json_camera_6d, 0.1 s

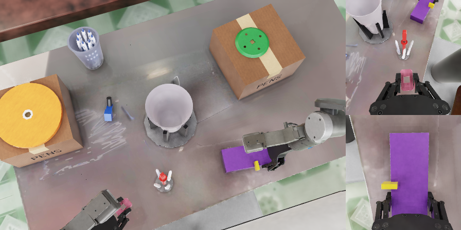R 246 106 1033, -33 32 89, -19 -94 27, 62. L -109 197 809, 54 -23 81, 63 74 -21, 22. Camera 1045, 0 -28 -96
{"right": {"position": [0.246, 0.106, 1.033], "rotation": [-0.924, 0.077, -0.374, -0.189, -0.944, 0.272], "gripper": 0.062}, "left": {"position": [-0.109, 0.197, 0.809], "rotation": [0.554, -0.626, -0.548, 0.633, 0.745, -0.211], "gripper": 0.022}}

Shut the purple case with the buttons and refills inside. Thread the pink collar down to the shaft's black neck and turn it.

{"right": {"position": [0.245, 0.105, 1.031], "rotation": [-0.925, 0.063, -0.375, -0.189, -0.932, 0.310], "gripper": 0.021}, "left": {"position": [-0.109, 0.197, 0.809], "rotation": [0.555, -0.626, -0.548, 0.633, 0.745, -0.211], "gripper": 0.000}}
